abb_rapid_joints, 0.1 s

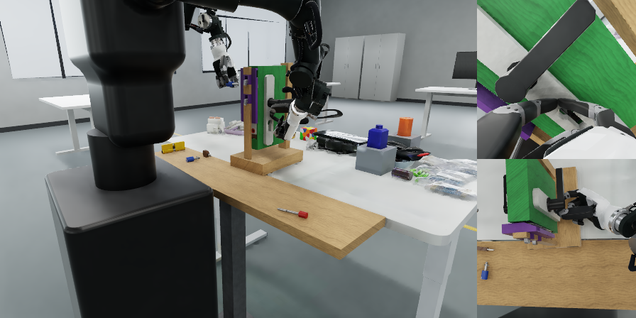R joints 75 -16 -31 59 31 22 2, 435 -12 180, -16 99 -1, 70 11 -71, 0, tips -3 127 200, -4 148 204, -13 120 143, -34 125 145, -52 130 146. L joints -104 41 27 -74 -10 -33 44, 394 165 277, -44 -70 -56, 71 11 -69, 17, tips 11 117 205, 12 155 209, 20 120 144, 41 126 145, 59 131 145. Camera -231 -769 348, 55 78 -30, 81 -58 -1
T_ROB_R: MoveAbsJ [75.3,-16.2,-31.1,58.8,31.0,22.1,2.2], vmax, fine, tool0;
T_ROB_R: g_MoveTo 0.0;
T_ROB_R: Set_thumb [-3.4,126.7,199.5];
T_ROB_R: Set_index [-3.5,147.7,203.8];
T_ROB_R: Set_middle [-12.7,120.2,143.3];
T_ROB_R: Set_ring [-33.8,124.7,144.7];
T_ROB_R: Set_little [-51.8,130.4,146.1];
T_ROB_L: MoveAbsJ [-104.0,41.0,26.7,-73.6,-9.8,-32.6,44.3], vmax, fine, tool0;
T_ROB_L: g_MoveTo 17.1;
T_ROB_L: Set_thumb [10.8,116.8,204.7];
T_ROB_L: Set_index [12.1,154.9,208.8];
T_ROB_L: Set_middle [20.2,119.6,144.0];
T_ROB_L: Set_ring [40.6,125.6,145.0];
T_ROB_L: Set_little [58.5,130.8,145.5];

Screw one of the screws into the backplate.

T_ROB_R: Set_thumb [-3.3,126.1,199.8];
T_ROB_R: Set_index [-3.5,147.3,203.5];
T_ROB_L: MoveAbsJ [-109.0,36.3,32.4,-69.6,-14.9,-35.1,44.4], vmax, fine, tool0;
T_ROB_L: g_MoveTo 0.0;
T_ROB_L: Set_index [12.1,154.8,208.7];
T_ROB_L: Set_middle [20.2,119.7,144.0];
